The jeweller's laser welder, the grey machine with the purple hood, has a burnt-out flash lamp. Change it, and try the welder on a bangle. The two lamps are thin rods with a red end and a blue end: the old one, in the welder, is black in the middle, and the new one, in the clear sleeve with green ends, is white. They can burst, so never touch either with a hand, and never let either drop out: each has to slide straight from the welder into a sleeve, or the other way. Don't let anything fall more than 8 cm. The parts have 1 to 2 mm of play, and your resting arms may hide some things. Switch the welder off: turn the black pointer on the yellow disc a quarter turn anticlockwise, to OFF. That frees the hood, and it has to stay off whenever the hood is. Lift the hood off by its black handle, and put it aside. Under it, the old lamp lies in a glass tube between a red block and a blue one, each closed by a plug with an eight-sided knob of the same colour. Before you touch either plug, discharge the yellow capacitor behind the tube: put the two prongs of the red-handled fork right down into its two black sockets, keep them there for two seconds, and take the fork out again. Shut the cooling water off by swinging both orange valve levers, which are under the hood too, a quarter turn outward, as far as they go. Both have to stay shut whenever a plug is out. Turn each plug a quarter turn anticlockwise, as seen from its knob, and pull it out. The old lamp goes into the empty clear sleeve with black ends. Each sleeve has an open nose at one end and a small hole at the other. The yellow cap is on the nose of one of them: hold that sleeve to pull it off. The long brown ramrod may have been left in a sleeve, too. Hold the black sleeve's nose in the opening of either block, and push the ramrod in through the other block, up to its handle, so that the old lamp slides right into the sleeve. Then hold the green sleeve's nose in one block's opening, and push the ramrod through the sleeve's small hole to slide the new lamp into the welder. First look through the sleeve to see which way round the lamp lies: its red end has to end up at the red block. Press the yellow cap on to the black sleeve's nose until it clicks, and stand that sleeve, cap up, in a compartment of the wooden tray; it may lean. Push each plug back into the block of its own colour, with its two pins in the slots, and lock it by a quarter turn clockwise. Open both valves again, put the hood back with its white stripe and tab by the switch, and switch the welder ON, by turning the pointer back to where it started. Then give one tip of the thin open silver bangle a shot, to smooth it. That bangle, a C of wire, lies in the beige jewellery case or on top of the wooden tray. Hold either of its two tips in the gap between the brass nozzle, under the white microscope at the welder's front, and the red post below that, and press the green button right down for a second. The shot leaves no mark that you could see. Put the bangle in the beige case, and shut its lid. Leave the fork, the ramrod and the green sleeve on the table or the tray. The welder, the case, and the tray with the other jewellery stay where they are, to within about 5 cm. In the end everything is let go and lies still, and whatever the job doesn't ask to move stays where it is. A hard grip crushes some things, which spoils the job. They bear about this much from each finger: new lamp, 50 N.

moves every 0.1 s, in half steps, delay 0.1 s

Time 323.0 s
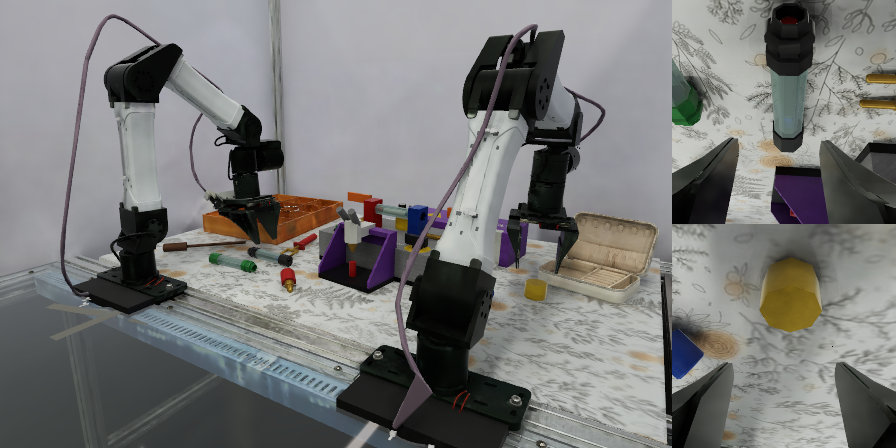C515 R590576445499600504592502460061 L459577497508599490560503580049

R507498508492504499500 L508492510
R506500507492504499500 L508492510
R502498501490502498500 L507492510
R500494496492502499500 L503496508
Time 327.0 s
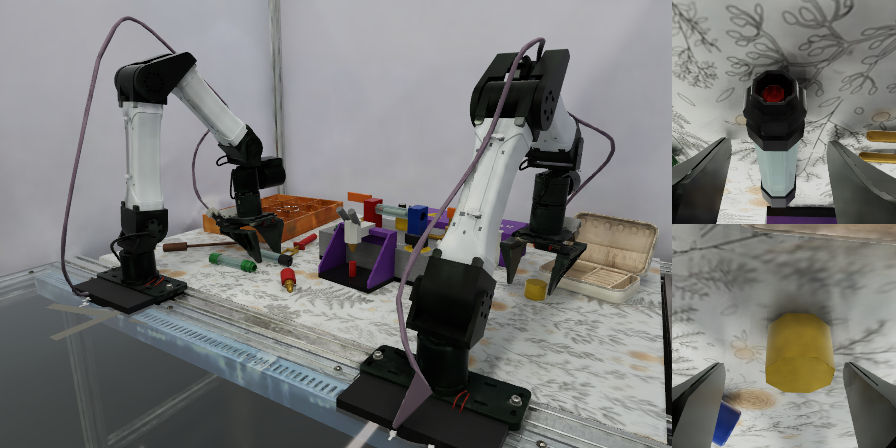C515 R590586448499600501571502430071 L460588498509599493559500581058

R508518486
R508512486
R508510486
R507510485496504498500
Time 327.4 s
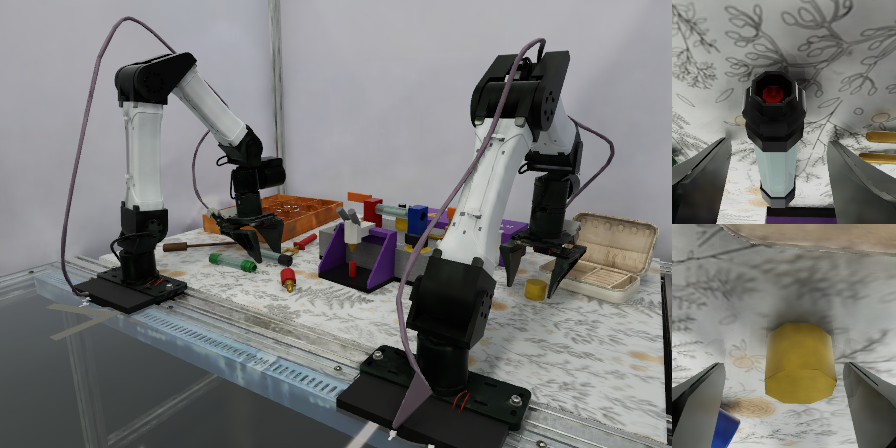C515 R590587448499600502571502430071 L460588498509599493559500581058

R507510485494504499500
R507510485494504499500
R507510484494504499500
R508506486
R510504487
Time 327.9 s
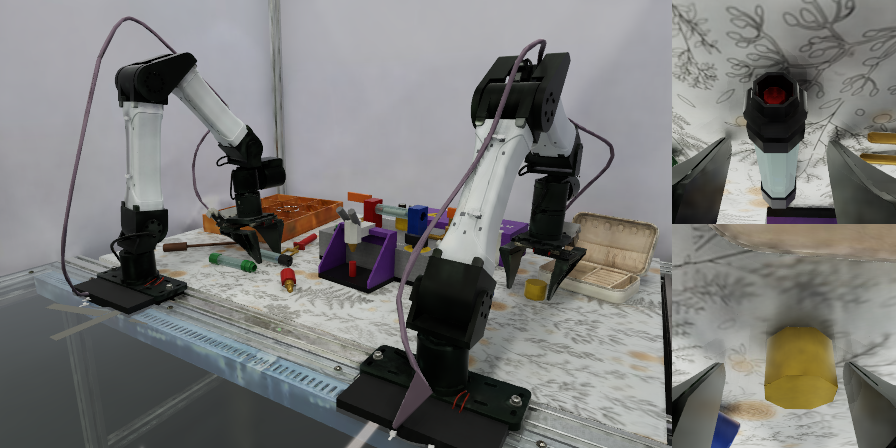C515 R590588448499600501571502430071 L460589498509599493559501581058

R510502487
R510502487
R510502487
R510502487
R509502489
R509502489
R506502492
R503502493
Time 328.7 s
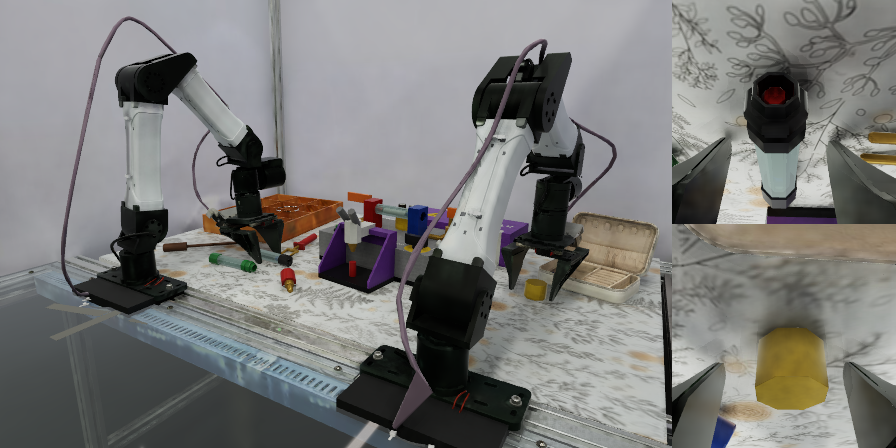C515 R591588447500600500570500429071 L460589498509599493559501581058

R502502495
R502502495
R502502495
R502502495
R502502495
R500502496
R500502496
hold
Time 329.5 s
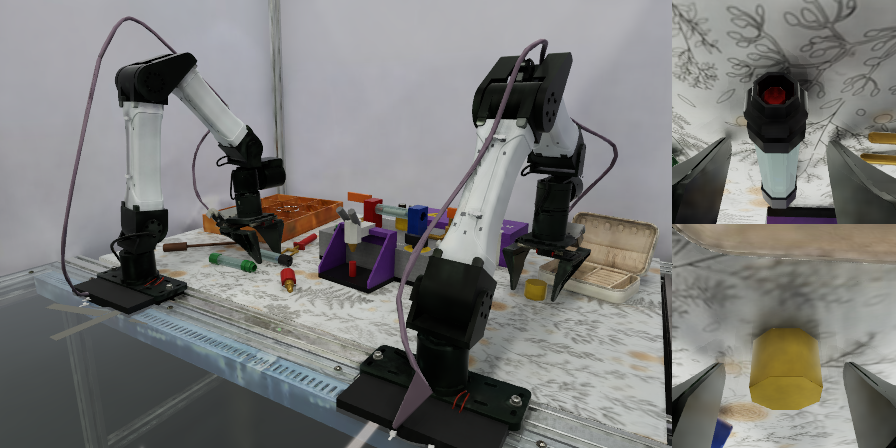C515 R591588447500600500570500429071 L460589498509599493559501581058

hold
R497502497
R497502497500500500460 L500502500500500500460
R497502497500500500460 L500500500500500500460
R498502499500500500460 L500500500500500500460
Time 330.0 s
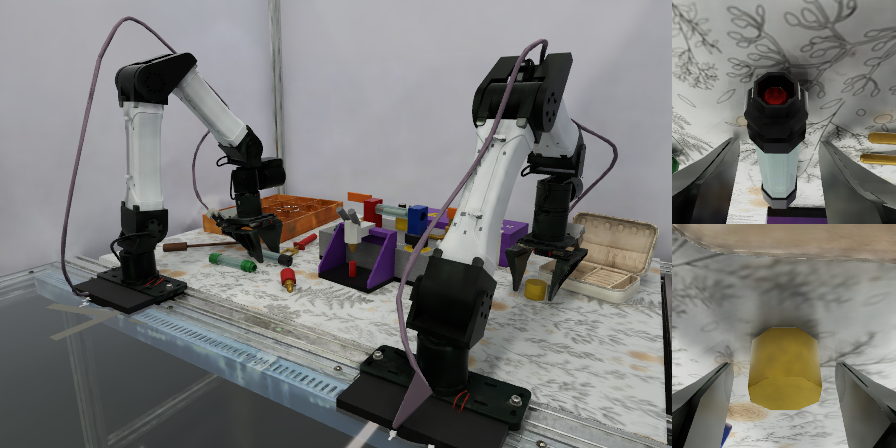C515 R591589446500600499570500429048 L460589498509599493559501581035

R499498502500500500466 L502500501500500500478
R500498500500500500466 L502500501500500500480
R500498500500500500466 L502500501500500500480
L502500501500498500480
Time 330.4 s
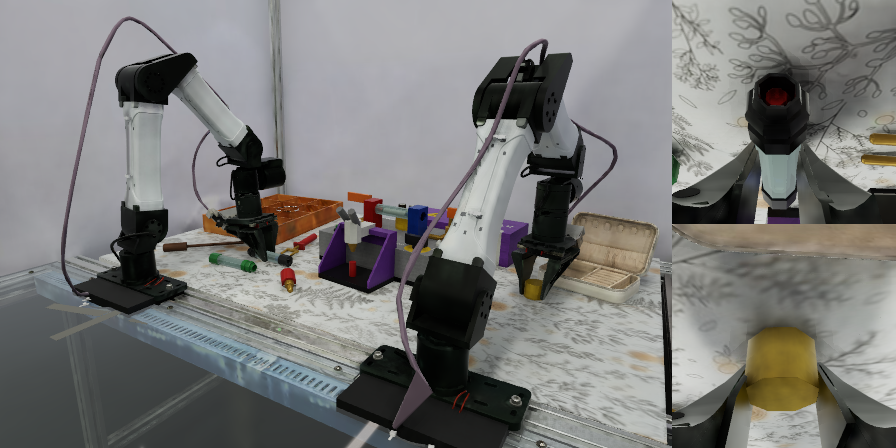C515 R591589446500600499570499429035 L460589498509599492559501581021

R501470503 L500470500
R501440503 L498440499500500500490
R501414503 L493424497502506501490
R501392503 L496410500508510497490
R498382499 L494414499513514495490
R494374495 L489428495514516498490
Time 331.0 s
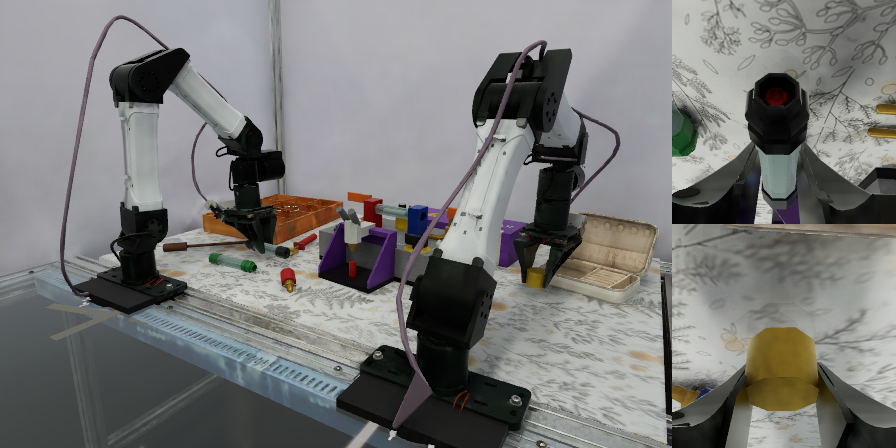C515 R592582447499600498570499429035 L459582496508599491560503580021

R488374492504500500490 L482434492513520499490
R483378490 L479436493517524501490
R476398489505500502490 L476422489522536501490
R475414491505500502490 L472412485528544502490
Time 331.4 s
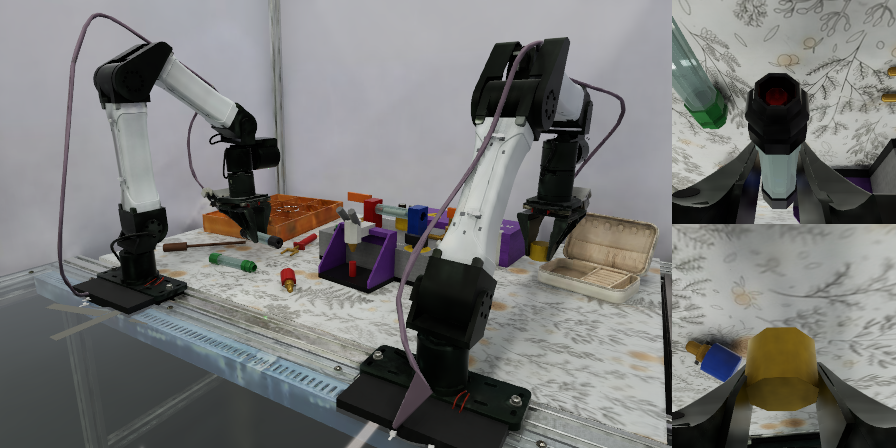C515 R592569447500600499570499429035 L456576494506600493566501575021

R474432495507500503490 L472408483531552503490
R472440498507500503490 L471414482531554505490
R474442504510500502490 L472422483531554510490
R474442508513500501490 L473430486530554511490
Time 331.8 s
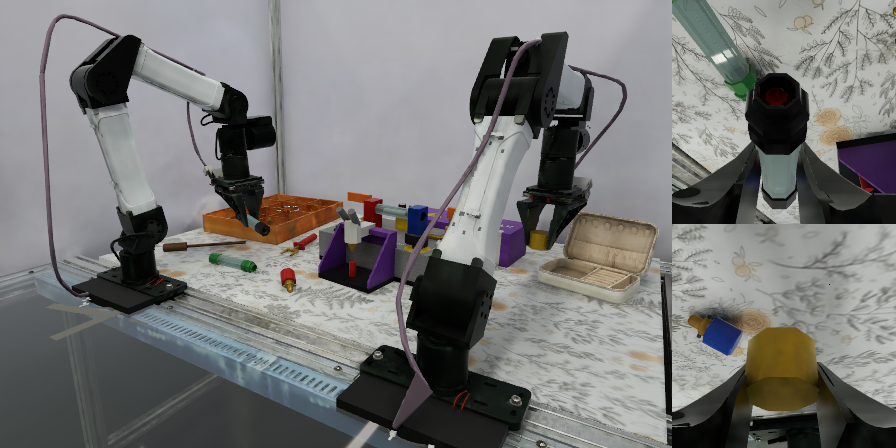C515 R591565446498600497570499428035 L453565490505600503581494558021

R474444510514500502490 L477432487530554511490
R471444511516500503490 L480432491533554510490
R470448513516500503490 L483434494533554509490
R470450513516500503490 L485436495535552509490
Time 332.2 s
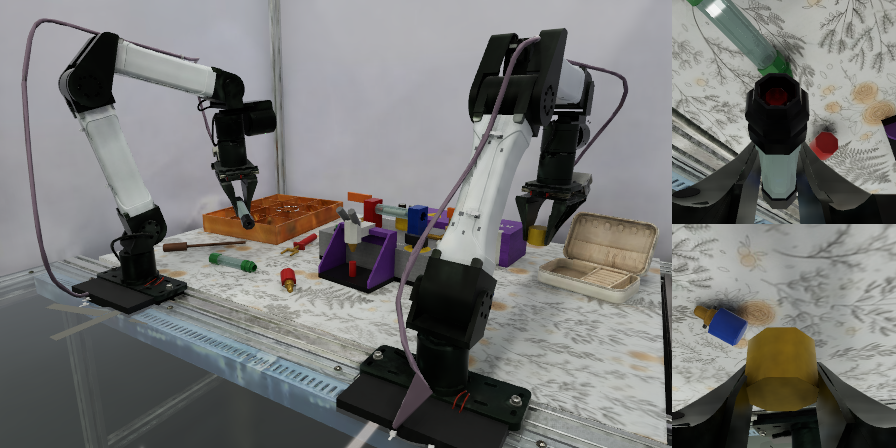C515 R590562446498600499569501427035 L450558486501599512594494534021

R444444516522502510490 L489440500533548509490
R418438520528502517490 L492442503533544509490
R407438522530504520490 L494448508530536507490
R395436527533502524490 L495452511529534504490
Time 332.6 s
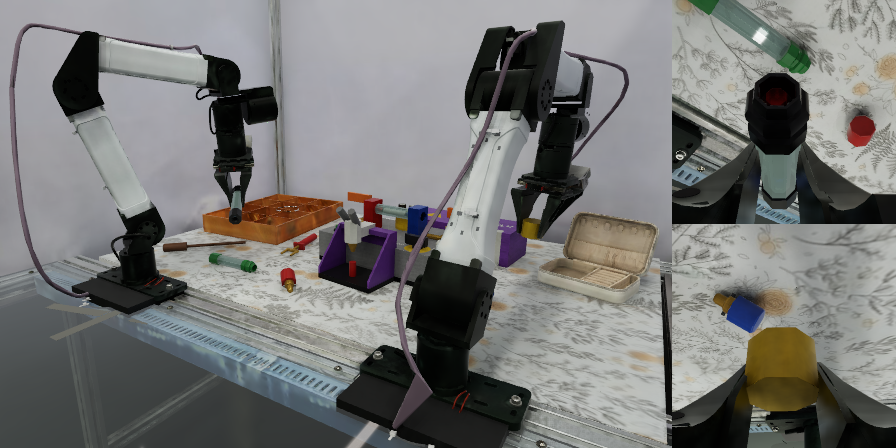C515 R586559446494600505567507426035 L449553483500598522600498510021

R391438532533504528490 L499452513529532504490
R390442534534504531490 L501450512530532502490
R386442534533504535490 L506448511532532501490
R384440533534502535490 L507450510532532501490
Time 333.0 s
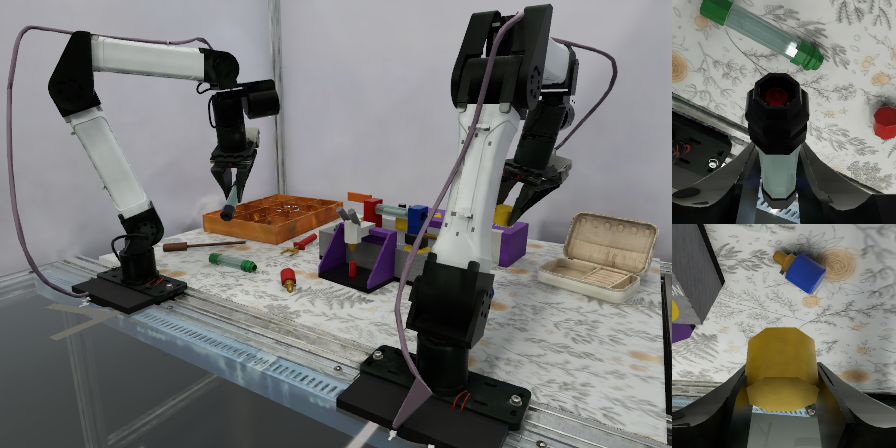C515 R573553448484598515563522425035 L448550481499596529600503493021

R383438535534502537490 L508450512532532501490
R383438535533502539490 L509448513532532501490
R383436535530502540490 L511448514532532501490
R384436533530500540490 L513448515532530501490
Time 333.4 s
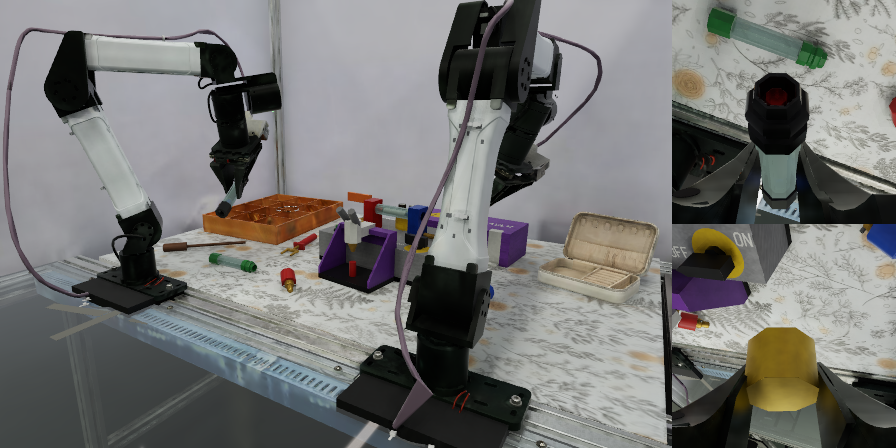C515 R559548451470592525556538426035 L449547480501593537597508477021

R383436531528500541490 L516450514532530501490
R381434530527498543490 L518452513532530501490
R384432529526498545490 L520454514532530501490
R384432529523496546490 L525456513532530501490
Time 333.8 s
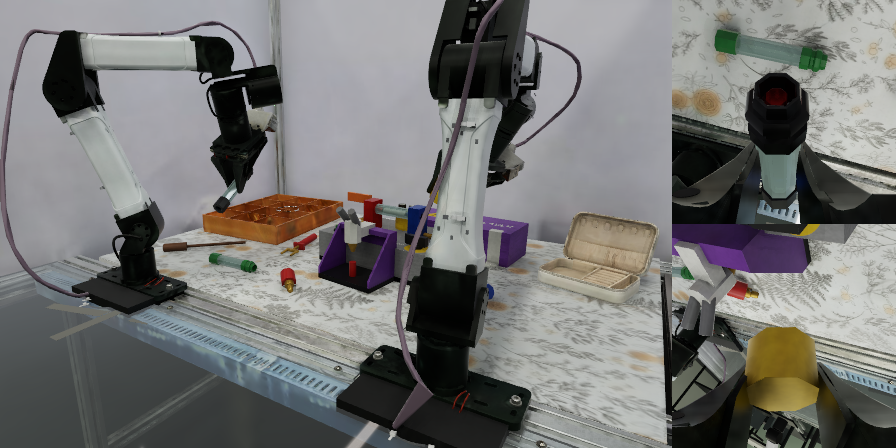C515 R545544454456585531548551429035 L450544479505589545591514462021

R383430526522496547490 L528456515534530502490
R388430524521494547490 L529456513532530501490
R387428521520492548490 L534456513532530501490
R387424521517492549490 L538454513533530500490
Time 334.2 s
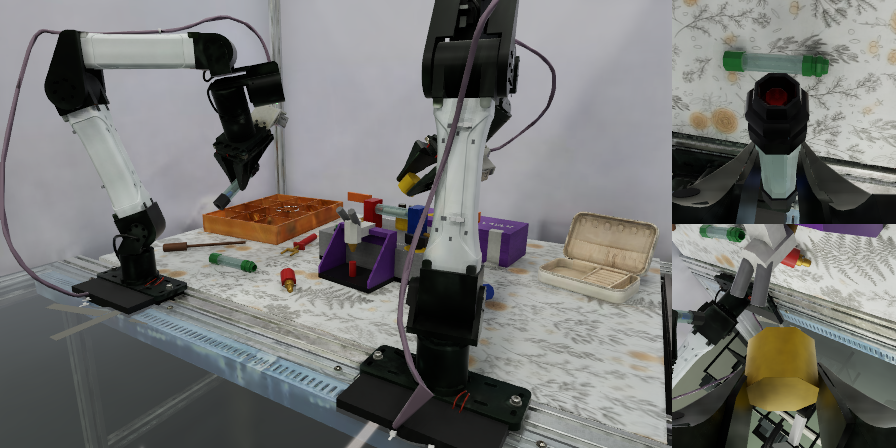C515 R531539457442575534539561431035 L453542477509585552583523449021

R391426519517490549490 L541454512534528498490
R389428518513490548490 L549456509536532499490
R387432517510490546490 L557454506538536498490
R411438512509492539490 L551456508534528493490
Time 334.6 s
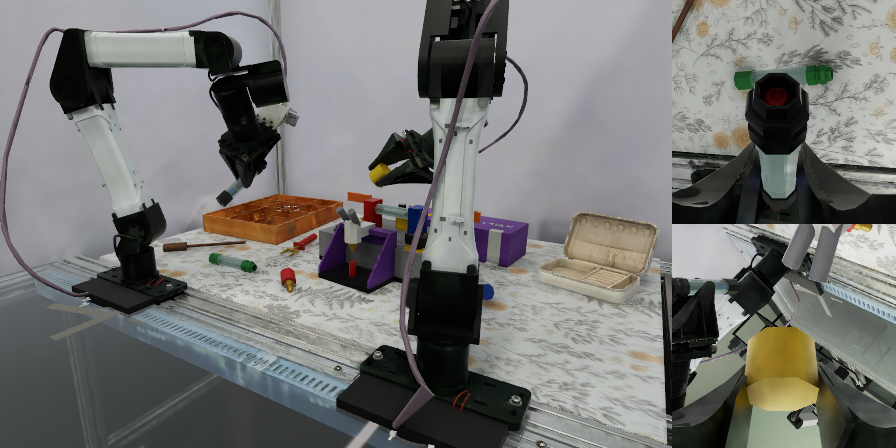C515 R517535460430563532529567432035 L456540476513580558572533439021

R438444505511494529490 L558456507536530494490
R467448500512496521490 L565454507538532493490
R479454497512496517490 L577454500544538496490
R480456495513494515490 L586454495546540495490
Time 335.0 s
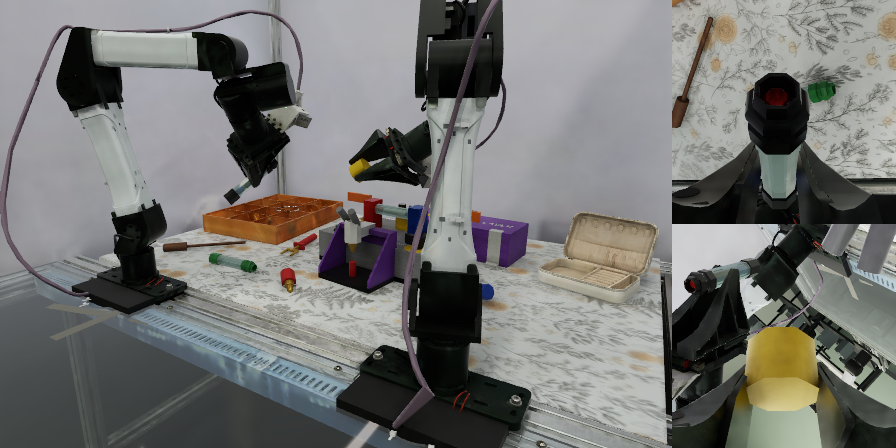C515 R510533461424557531524568431035 L461540474520574564558544431021

R481458494514494513490 L591456493546540495490
R481460494514494513490 L595456495547540493490
R481460494515494511490 L596462495545536492490
R482460492515494511490 L594466496542532490490
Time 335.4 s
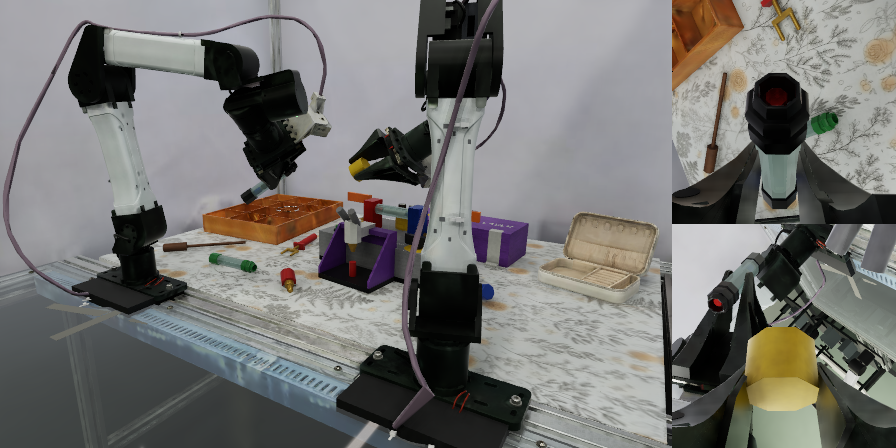C515 R509533462424557531523568431035 L471540471531565569539558428021

R482460492515492511490 L584472499539526491490
R483460490514492513490 L563474502531518490490
R483460490514492513490 L549478503526514490490
R482460492512492512490 L542480504522510490490
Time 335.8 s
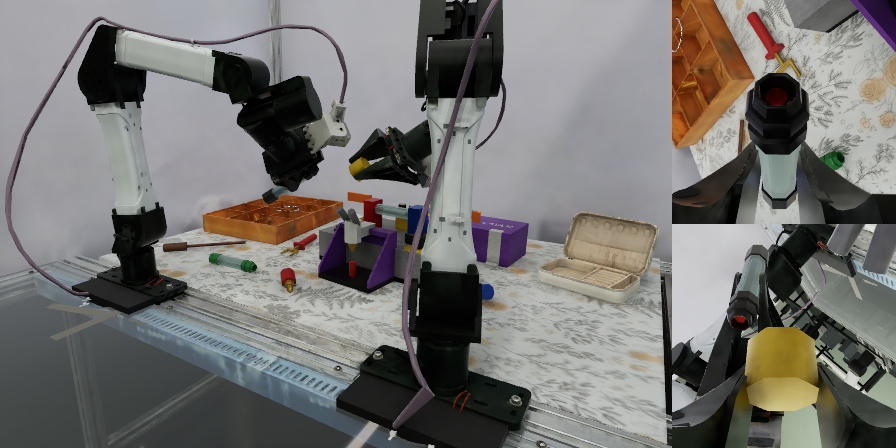C515 R509533462424557532523569431035 L481541469540557571527567431021

R483462490513492510490 L539482502519508491490
R483462490513494510490 L536484503517508492490
R483462490513492510490 L532484501517506492490
R483462490513494510490 L530484502515506491490
